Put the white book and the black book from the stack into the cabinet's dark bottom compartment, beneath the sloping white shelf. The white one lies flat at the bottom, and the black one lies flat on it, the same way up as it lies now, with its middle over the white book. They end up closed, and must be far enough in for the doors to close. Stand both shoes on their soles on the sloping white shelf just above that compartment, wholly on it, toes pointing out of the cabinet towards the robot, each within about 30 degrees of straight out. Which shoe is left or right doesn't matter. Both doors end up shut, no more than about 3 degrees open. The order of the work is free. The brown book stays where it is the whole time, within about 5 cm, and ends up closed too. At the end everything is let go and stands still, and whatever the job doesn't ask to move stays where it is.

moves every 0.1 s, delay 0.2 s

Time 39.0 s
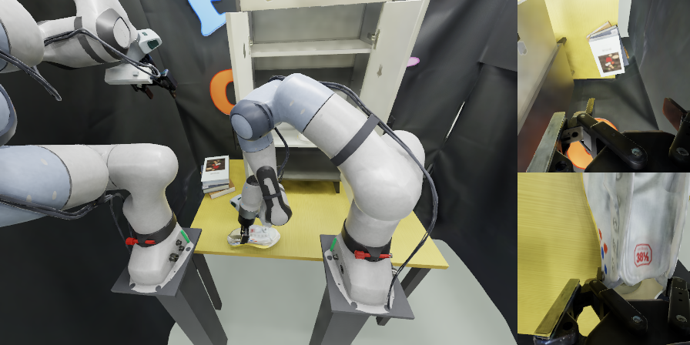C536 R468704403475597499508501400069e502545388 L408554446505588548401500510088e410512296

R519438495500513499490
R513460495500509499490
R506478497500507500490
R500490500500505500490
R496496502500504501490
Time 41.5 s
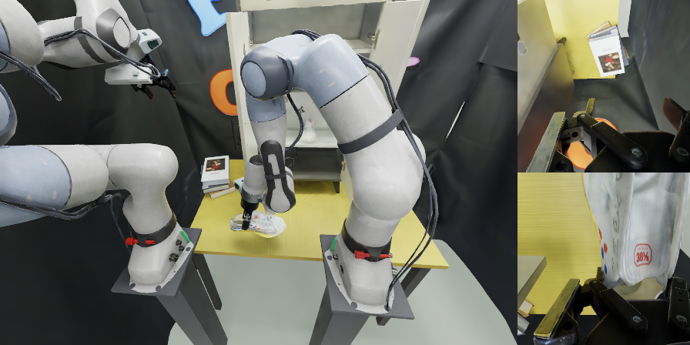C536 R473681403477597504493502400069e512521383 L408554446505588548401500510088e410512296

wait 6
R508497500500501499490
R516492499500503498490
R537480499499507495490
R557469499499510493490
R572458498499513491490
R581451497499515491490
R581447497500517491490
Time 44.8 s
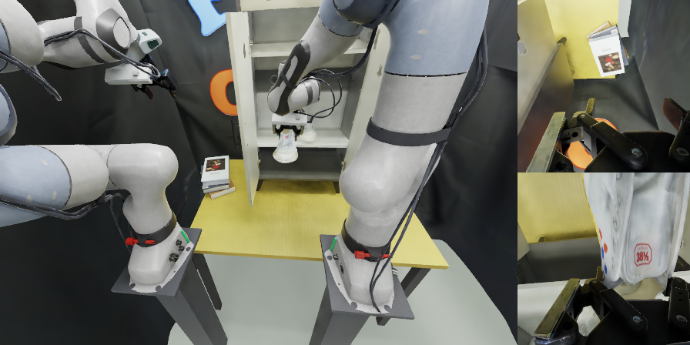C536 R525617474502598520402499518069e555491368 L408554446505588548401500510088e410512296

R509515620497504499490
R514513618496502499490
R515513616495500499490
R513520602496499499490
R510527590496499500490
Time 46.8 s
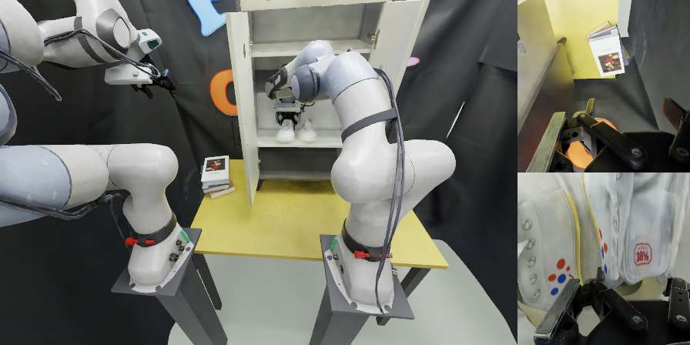C536 R532634535503600505403502524069e548539416 L408554446505588548401500510088e410512296

R500495502
R501496499
R502497498
R502499497
R502499497
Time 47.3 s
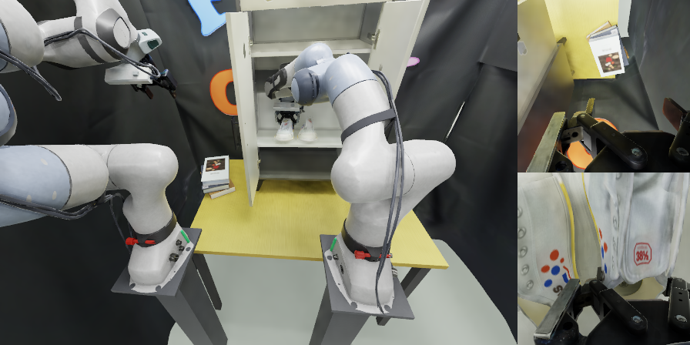C536 R531633537503600507403501523069e547541417 L408554446505588548401500510088e410512296

R502499497
R502499497
R501499497
R501499497
R500499497
R500499497
R500499497500501500519 L500506506499500500482
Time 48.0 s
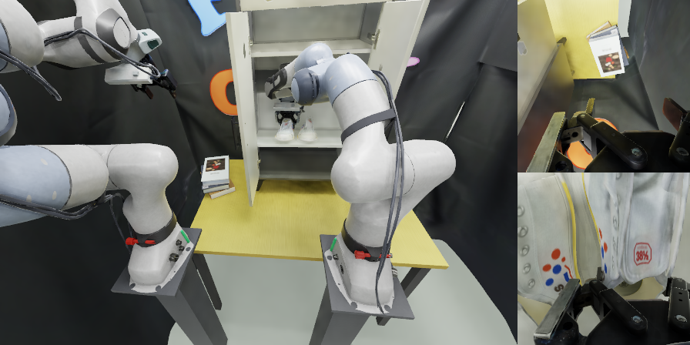C536 R531633537504600507403502523069e547541417 L408554446505588548401500510088e410512296

R500499497500501500519 L500511513499499500482
R500499498500501500519 L500527530497498500483
R499500499500501500513 L501542547496497500500
R499497499502501500500 L501557561494496501500
R499494500503501500500 L502566570492495501500
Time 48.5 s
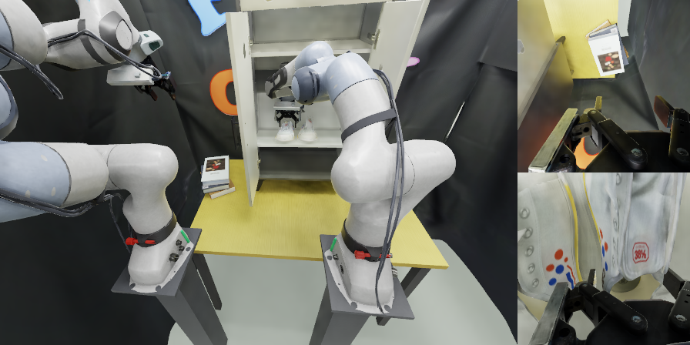C536 R532632537504600507403502523087e548539416 L408556449505588548400500510070e410508300

R499480502508501501500 L503569574491495500500
R500466504512501501500 L504567576491495500500
R499459496521501500500 L505563578492495500500
R498457486528501498500 L506562579492495500500
R496463468534501496500 L507562578493495500500
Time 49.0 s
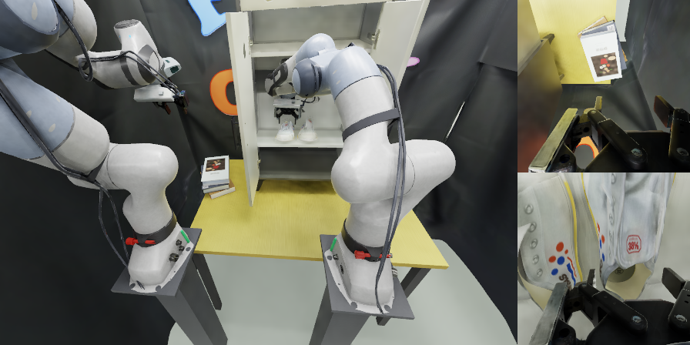C536 R531625538502599515403499523088e547532413 L407579471501591542400499505070e411491330

R496470451537501494500 L506562578493495499500
R495479430526499497500 L506564576495495499500
R494485417515497500500 L506565575496495499500
R496488410501494503500 L507568572497495499500
R498485411493493504500 L508569570497495499500
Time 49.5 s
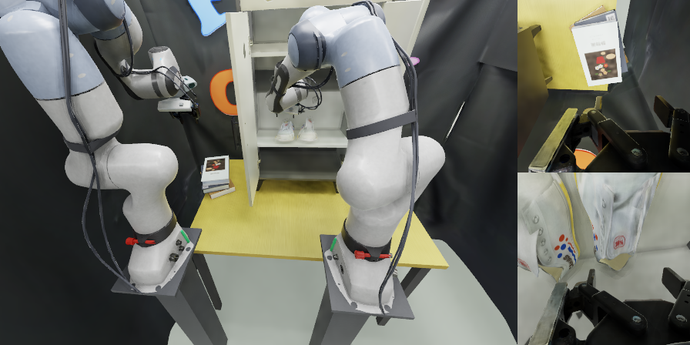C536 R527613529507585553402496520088e542510394 L407601496498594534400498500070e412488370

R499483413489492504500 L509571568499495499500
R500483413487490503500 L509572566500495498500
R502489414486489499500 L509574565501495498500
R505495416486489497500 L509575564501495498500
R511505420487490491474 L508575565501495499500
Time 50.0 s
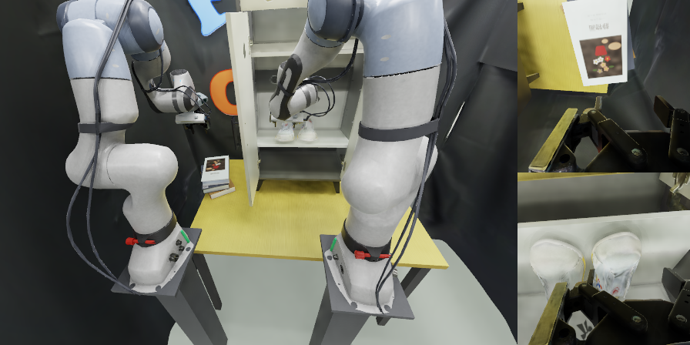C536 R523612494500590543401494511088e550494374 L409626518497595531400498496070e414501402

R515513424489490486474 L508574565501495499500
R520523428490491481476 L509574566502495499500
R521529431491492478491 L508575566502495499500
R522533436493493475500 L507573564502495499500
R522534440494492473500 L506572562501495499500
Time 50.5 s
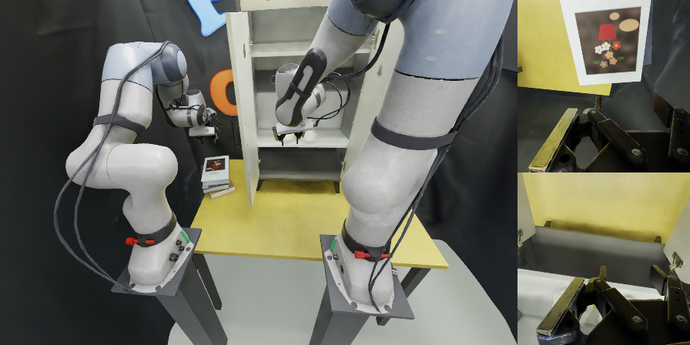C536 R527619460511596527401513495062e560488360 L411652538497595531400499493070e416524424

R520533449496490472500 L505558551501496499500
R518531457498488471500 L504544541501496499500
R514530470500484469500 L502526527501497500500
R510532480502481467500 L501512516
R504533491505478466500 L500503508
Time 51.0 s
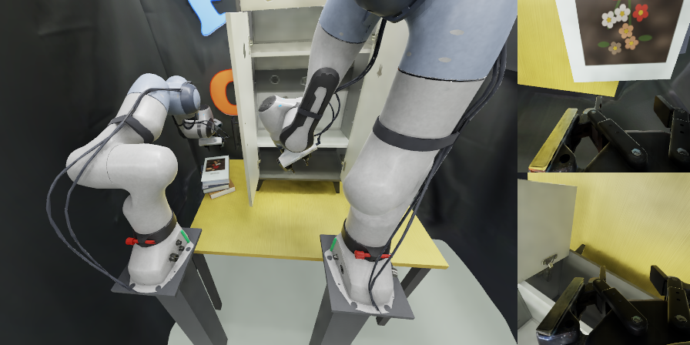C536 R537633434542588524415547477062e557488358 L413674555497594533401500489070e416552435

R498534498507475465500 L499500504
R488536504509472466500
R477537508511470468500
R462539512513467472500 L500503499
R451542513514465475500e408567522 L500504499
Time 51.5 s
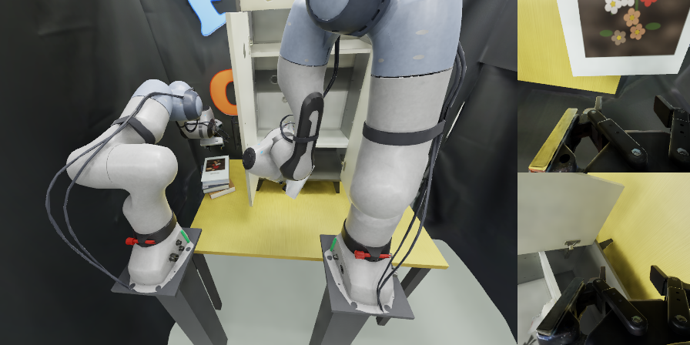C536 R541641425562564545450577460062e542492364 L413675558496594533401500488070e417557436

R441545512515464479500e412572513 L500504499
R435547509515463483500 L499502500
R429548504513465490500
R426547499512466494500
R421545494510467501500
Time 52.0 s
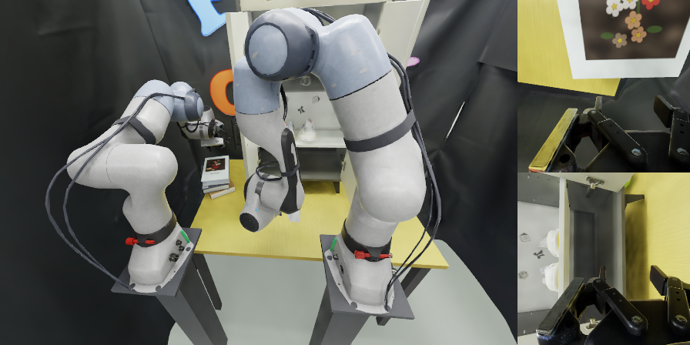C536 R523653426542533585500593463062e512512368 L414676558496595532401500487070e418558436

R419542490509469505500
R418541487507470508500
R418540486506471510500
R421540486505472511500
R424540487505473511500
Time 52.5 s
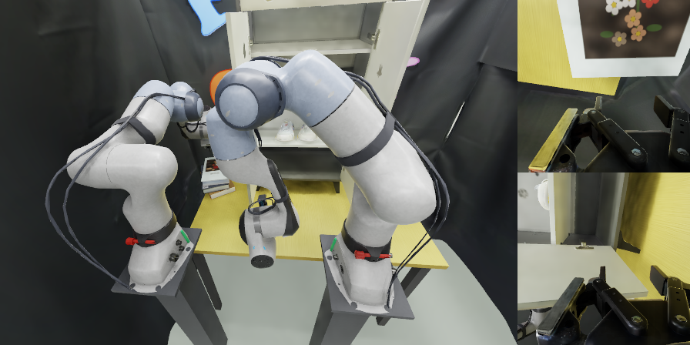C536 R492666420498524597511596476062e495530360 L413676558496595532401500487070e417558436

R442534492505479508500
R458529498505485506500
R477520505504492504500e489532496
R490514510504497502500e493523500
R497509513503500501500
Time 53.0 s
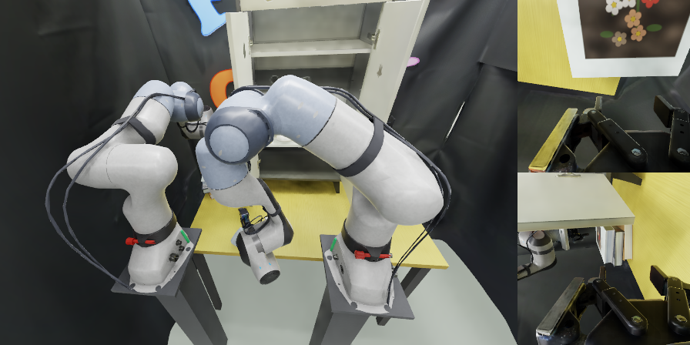C536 R468676412464520591506598481062e488542354 L413676558496595532401500487070e417558436

R500507513
R501507513
R502507513
R503507511
R502507508
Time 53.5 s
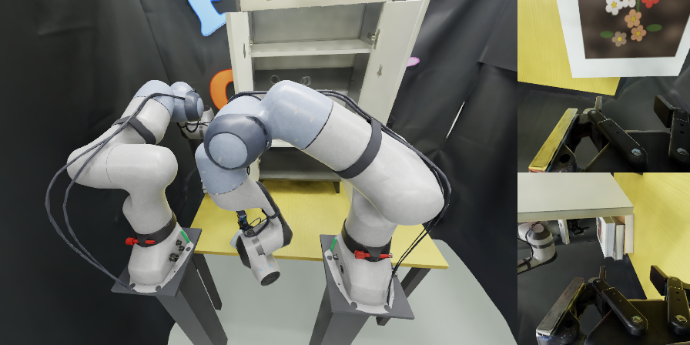C536 R465677412462518591505598482062e488545353 L413676558496595532401500487070e417558436

R502506503
R501503501
hold
R500498499
R500497499
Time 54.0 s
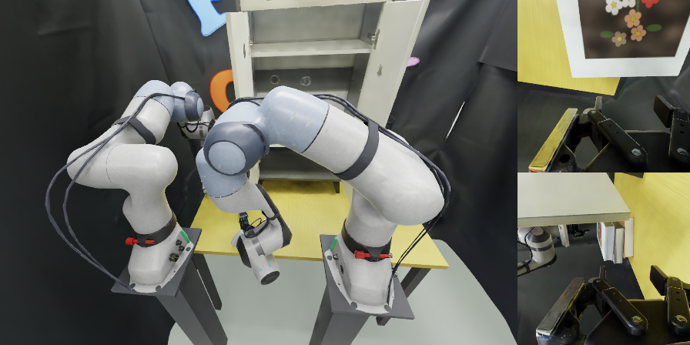C536 R466679415462517591505599484062e487548354 L413676558496594532401500487070e417558436

R500497499
R500497499
R500497499
R500497499
R500497499
R500497499
R500497499 L500505502
R500497499 L500510505
R501498499 L499523512
R502499499 L498534518499500499500
R497501502 L498543519
R492502506501499499500 L499547517
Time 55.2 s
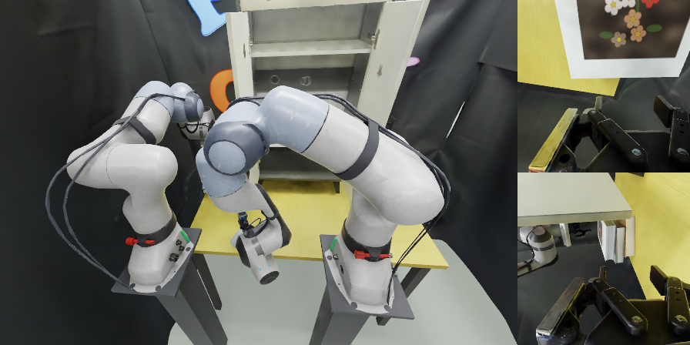C536 R465679415462516591504599484062e487548354 L413677558496594532401500487070e417559436

R476505517502497500500 L500540514
R461509527503496500500 L501530511
R448513537503494500500 L502517507
R443520542504494498500 L503506503
R442526544504494498500 L503500494
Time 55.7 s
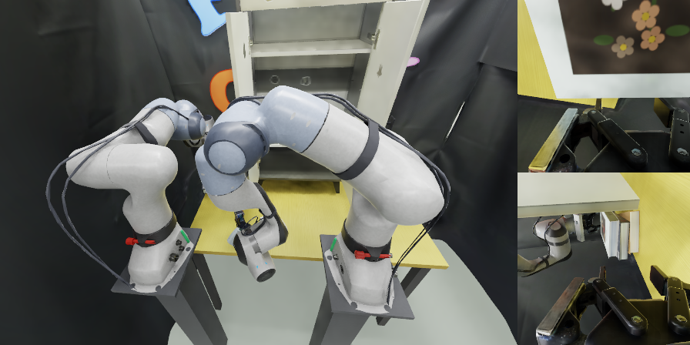C536 R459677418460514591502599486062e487549355 L412692561496595532401500487070e416577436

R443530544504493498500 L504498486497500500500
R444532544504493498500 L505498478495500500500
R446532544505494498500 L506497471493500500500
R453530545505496498500 L506496467492500500500
R459529546506498499500 L507497462491500500500
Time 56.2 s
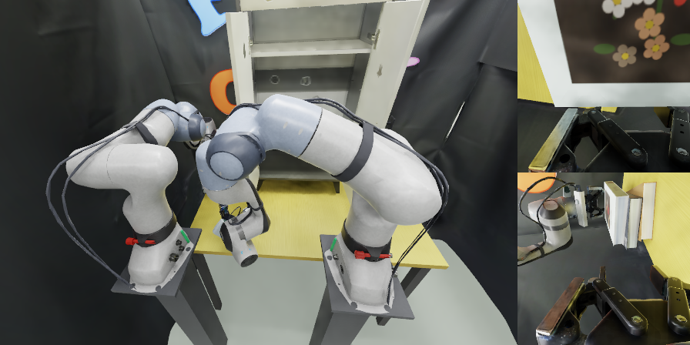C536 R439680432454510588501599490062e487555359 L412693559497595532401501487070e416577436

R470528548506500499500 L507498459490500500500
R478527551506503499500e508553525 L507499458490501500500
R487526551506505499500 L507499457490501499500
R492525552506506499500 L507500457490501499500
R495523542505506499500 L507500457490501500500
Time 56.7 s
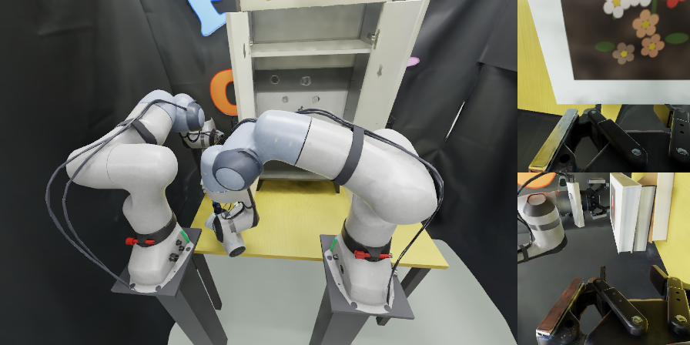C536 R428683448456503590499600496062e487568366 L414692551497597525401501486070e416567437

R496522532504505499500 L507500456489501500500
R496520518503503498500 L506500457489501500500
R497518508501502498500 L506500457489501500500
R498516503 L505499462490501500500
R499514502 L505499467491501500500
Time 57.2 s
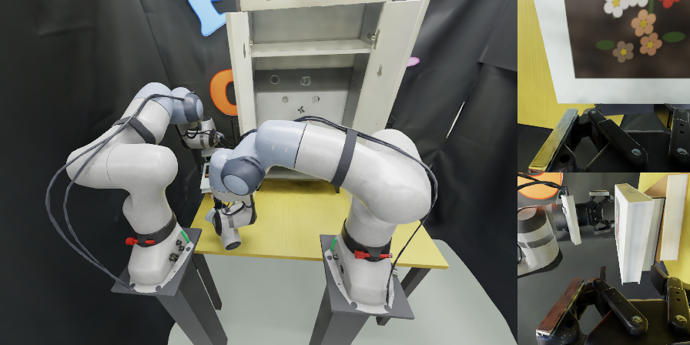C536 R427686461461498592497600501062e490577372 L415692542498598518401501486070e417560437

R499513502 L504499473492501500500
R500513502 L503499478494501500500
R500512502 L503500481494501500500
R500509502 L502500483495501500500
R500505502 L502500484495501500500
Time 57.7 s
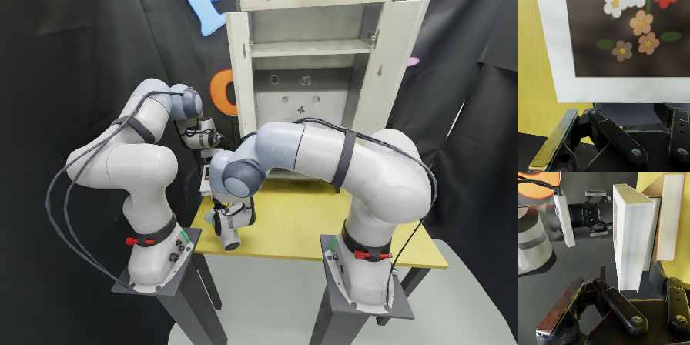C536 R427688461461498592499600501062e490579372 L416692537499599514401501486070e417556436

R500501502 L502500484495501500500
R500498502 L502500486495501500500
R500497501 L502500490497501501500
R500497501 L501500495
R501498500
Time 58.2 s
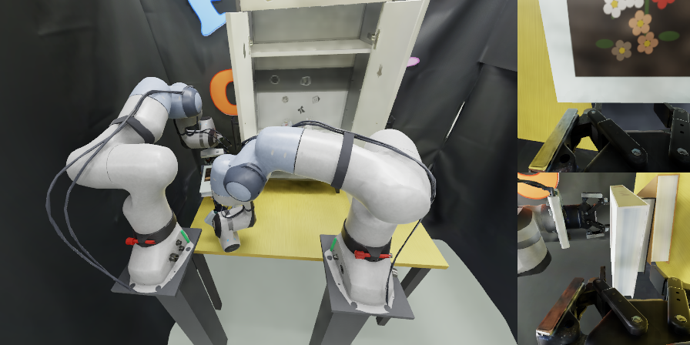C536 R426690461462498593499600502062e491582372 L416692533500599511401501486070e417554436

L498499501
L497499503
L497500503
L497500503
R500498499 L498500503
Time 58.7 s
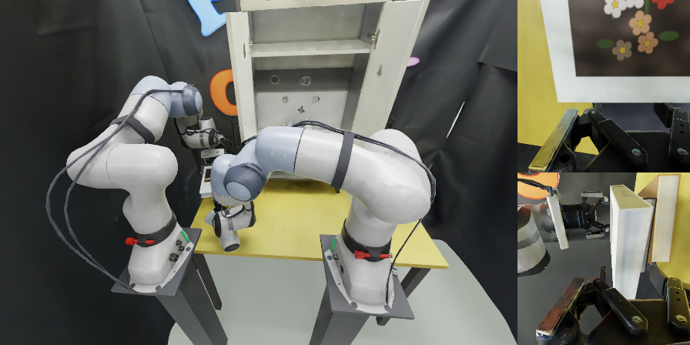C536 R426690462462498593499600502062e491582372 L417692532499600510401501487070e418553436

R500498499 L498500503
R500498499 L499500503
R501498499 L500499503
L500499503
R501499499 L501499503
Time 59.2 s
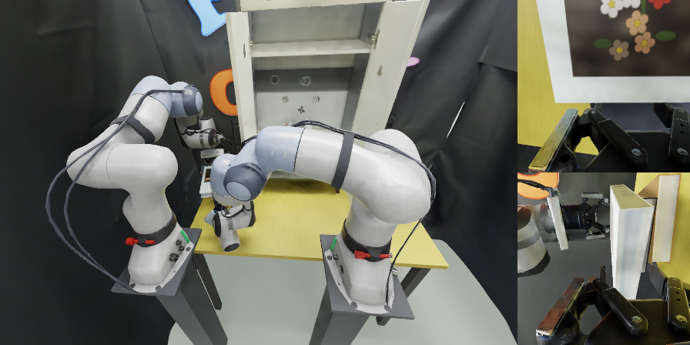C536 R426690462462498593499600502062e491582372 L416692532499600509401500487070e418553436

R501500499 L501499503
L501499503
L501499503
L501499503
L500499503
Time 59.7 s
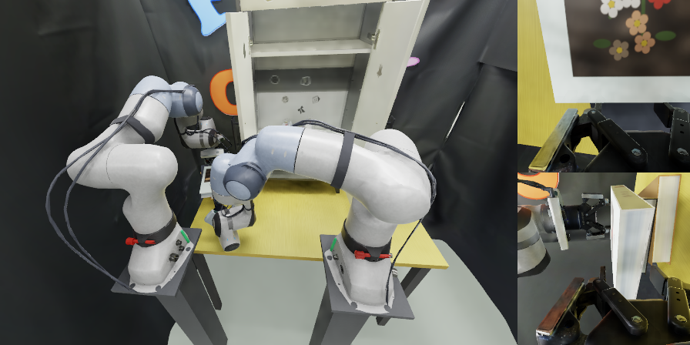C536 R427690462462499593499600501062e491582372 L416692532498600509401500487070e418553436

L500500503
L500500503
L500500502
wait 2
R500500502501501500500 L499500506
R500500505501503500500 L498499510
R500500514501507500500 L494498520501499500500
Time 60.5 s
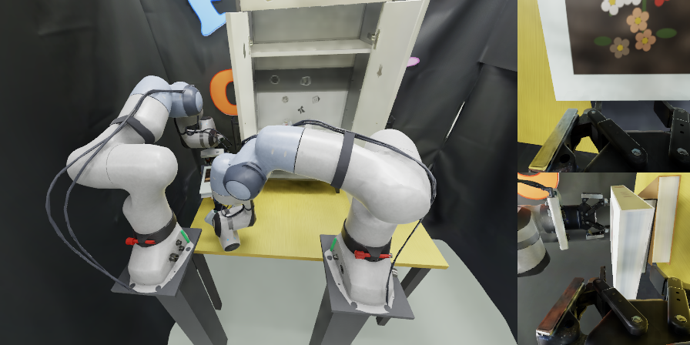C536 R427690462462499593499600501062e491581372 L417692532499599510401500487070e418553436

R500500522501512500500 L489498527502499500500
R499501529500515500500 L481497533506496501500
R499504533500516501500 L475498537510494502500
R500506531501514501500 L473499537513492502500
R501506528502512502500 L473500538515492502500
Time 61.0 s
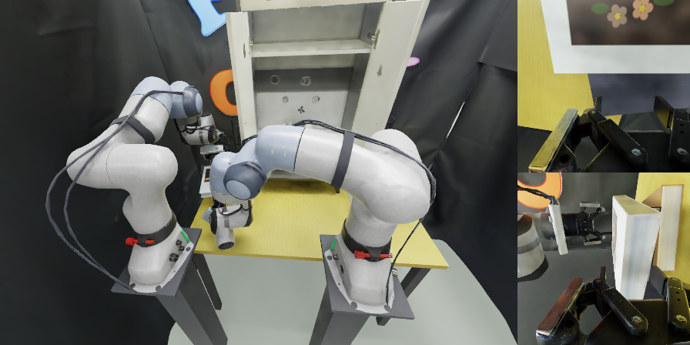C536 R427688465471500596501600501062e491582373 L414687540497599515401500485070e417555436

R502506522502508502500 L479503530512493501500
R501506515502506502500 L484504523509495501500
R502506511502504501500 L491507515505497500500
R502506508502504501500 L495507510503498500500
R502506507501503501500 L498508507
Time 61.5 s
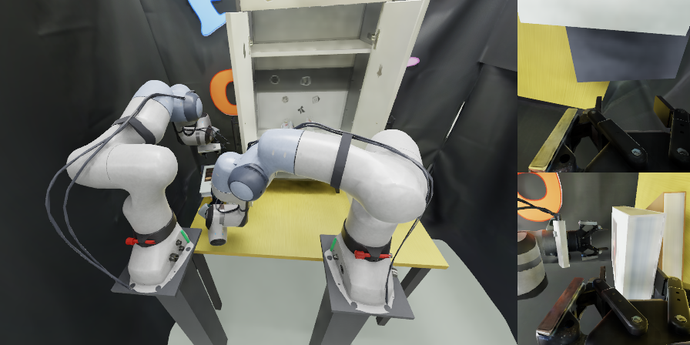C536 R426688471480499598500600501062e494587376 L406684551493595529402499478070e416558436

R503506506501503501500 L498508505
R502504506501503501460 L498509504
R499500505502502501460 L498509504
R496496504502501502460 L498508503
R495494502502501502460 L498506503
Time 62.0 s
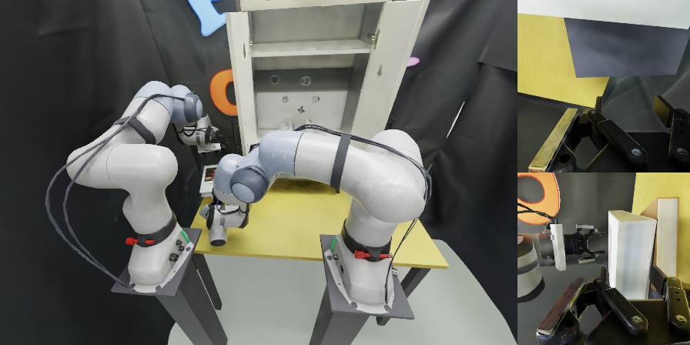C536 R428691472482500598501600500053e495589376 L405684552493595530403500477070e416559437

R496494501501500501462 L499503502
R496493500501500501462
R497494500501499501462
R497494500 L500498500
R497494500 L499498499
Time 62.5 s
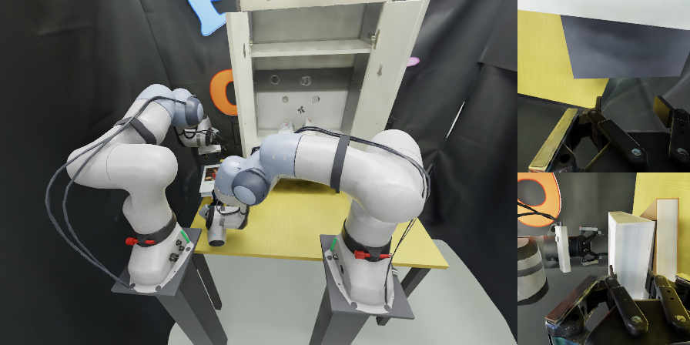C536 R428692473484499599501600501038e496592377 L405686553492595531403500476070e416562437

R497494500 L499499498
R497494500 L500499498
R498494500 L500499498
R498495500 L500499498
R498495500 L500499498
R498495500 L500499498
R499496500 L500499498
R499496499 L500499498
R500498499 L500499498
R500498499 L500499498
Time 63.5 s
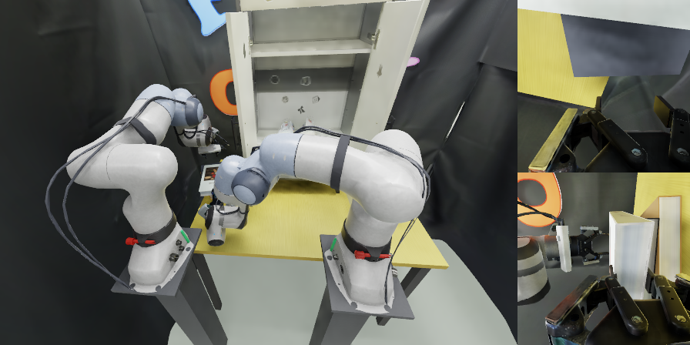C536 R427691473484499599500600501038e496592377 L405686553492595532403500476070e416562437

L500499498
L500499498
L500499498
L500499498
L500499498
L500499498
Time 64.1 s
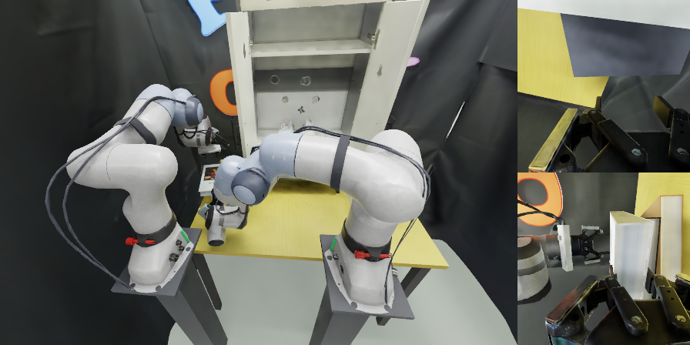C536 R427690473483498599500600502038e495591376 L405686553492595532403500476070e416562437

L500499498
L501499498
L501500498
L501500498
hold
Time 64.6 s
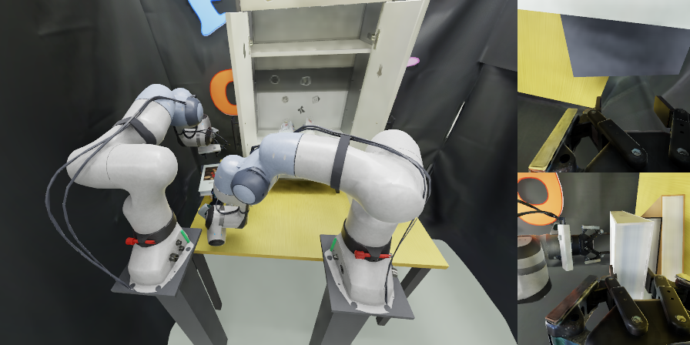C536 R427690473483498598500600502038e495591376 L405686553492595531403500476070e416562437

hold
hold
hold
hold
R500498500
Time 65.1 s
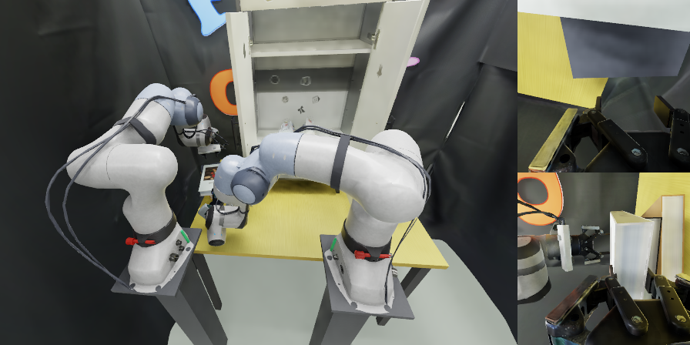C536 R427690473483498598500600502038e495590376 L405686552492595531403500476070e416561437

R500495500
R499492492500496500490 L499506504
R498489484500492500490 L497511507
R497491467500485500490 L495524513501499500500
R498493454500480499490 L492536520
R505496444499481499490 L492545522
R513498440499484499490 L494551521
R522500439499490499490 L496545518503499500500
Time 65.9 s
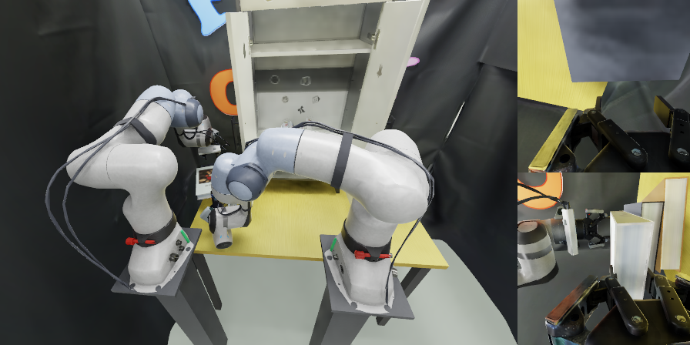C536 R425688465467497594498600502038e492584373 L404689552492595529403499476070e416565437

R527501440500494499490 L499535516503499500500
R534501444 L500521511503499500500
R540501447500501499490 L501510506503499500500
R549500454499507499490e496484490 L502504497501499499500
R558498461499512499490e497485493 L504502489500500499500
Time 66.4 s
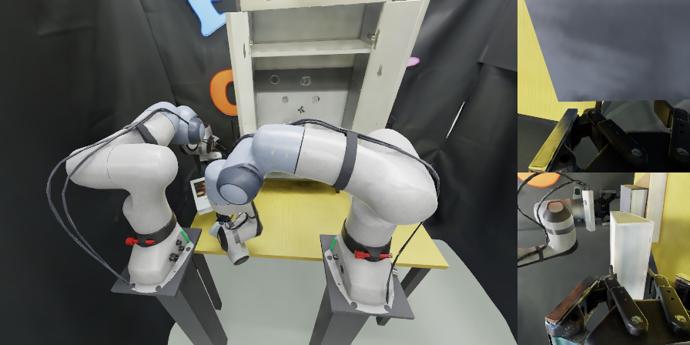C536 R432690442453497588498600503038e487577364 L403702554492595529403500476070e414580436

R567497468499517499490 L506502481497500499500
R572496472499520499490 L507501473495500498500
R576496475498522500490 L508502467493500498500
R577496476499522500490 L509503464492500498500
R577495480499523499490 L509503463492500498500
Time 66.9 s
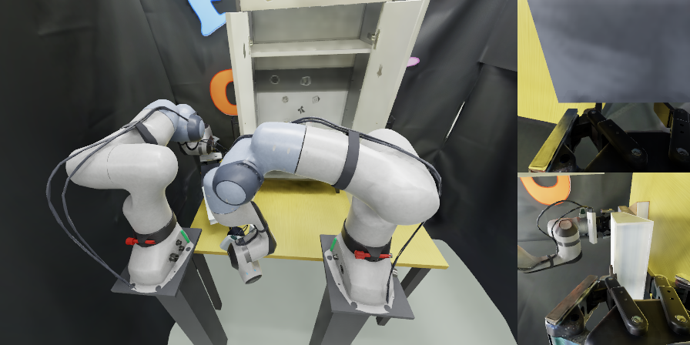C536 R451691428462497593499600503038e486574360 L404701551493596527403500475070e414577436

R578495483499523499490 L510503462491501498500
R579496487499524499490 L510504462491501498500
R580496490499525499490 L510504461491501498500
R581497493499526499490 L509504461491502498500
R582498494499526499490 L509504461490502499500
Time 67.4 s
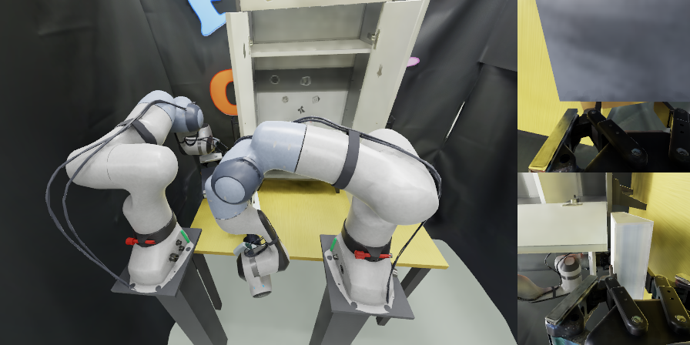C536 R477690421483497598499600503038e486574360 L407701542496598520404501474070e415568437

R582499493499526500490 L507504467491502499500
R583500492499526499490 L506504472493502499500
R567493491499522499490 L504504480495501499500
R551486490500517499490 L502504486496501500500
R532468494501512499490 L500502495497501500500
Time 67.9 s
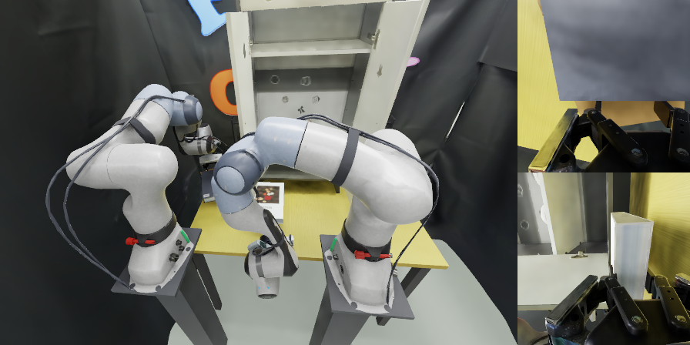C536 R502689421506497600499600503038e487573366 L409701533497599513403501474070e415562437

R519450498502509498490 L498499502
R512448499501508498490 L498479504
R510451499500508499490 L498459506
R511467496499508499490 L499440498499502500518
R513481494498508498490 L500428487500503500518
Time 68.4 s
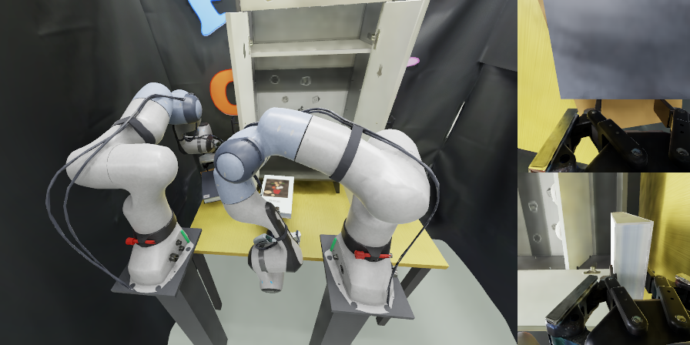C536 R509679422512494599499600506038e488567369 L410699532498599510404500474070e415558436

R514493492498509498490 L502423467500505500517
R515499491498509498490 L505422451500506500500
R514501491498509498490 L506422440500506500500
R513501491498509498490 L507423436502506500500
R511501493498507498490 L506423436503506500500
